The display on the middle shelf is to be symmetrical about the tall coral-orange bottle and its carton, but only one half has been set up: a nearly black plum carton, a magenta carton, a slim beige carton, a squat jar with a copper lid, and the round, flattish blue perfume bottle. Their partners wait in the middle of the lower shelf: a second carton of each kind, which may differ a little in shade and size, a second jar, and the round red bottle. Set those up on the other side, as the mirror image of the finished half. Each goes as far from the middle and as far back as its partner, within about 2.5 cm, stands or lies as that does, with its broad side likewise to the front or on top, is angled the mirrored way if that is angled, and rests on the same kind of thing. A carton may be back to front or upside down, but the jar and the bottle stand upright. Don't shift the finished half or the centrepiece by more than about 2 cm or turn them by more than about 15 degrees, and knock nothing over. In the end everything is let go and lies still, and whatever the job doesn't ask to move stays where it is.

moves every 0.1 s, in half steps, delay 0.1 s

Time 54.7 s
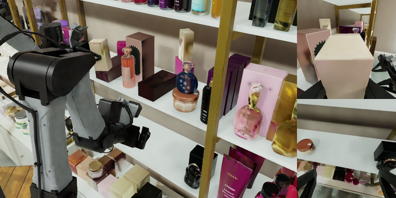C533 R490641420541552575588499453096 L460588466597499475475500403037

L521468586504484500500
L522468584504486500500
L525462588507486499500
L526458590509486499500
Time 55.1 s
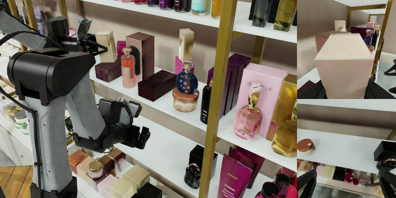C533 R490641420541552575588499453096 L464588479598500482482498402037

L521462575509488499500
L520462573508488501500
L521462575508488501500
L524460583508488501500
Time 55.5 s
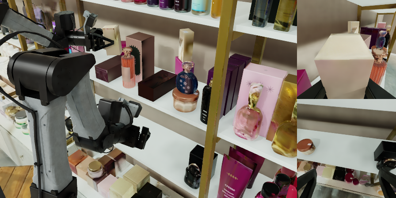C533 R490641420541552575588499453096 L468586490599502487487498401037

L525460588510486502500
L524460590507488503500
L519464570507490503500
L519466570507490503500
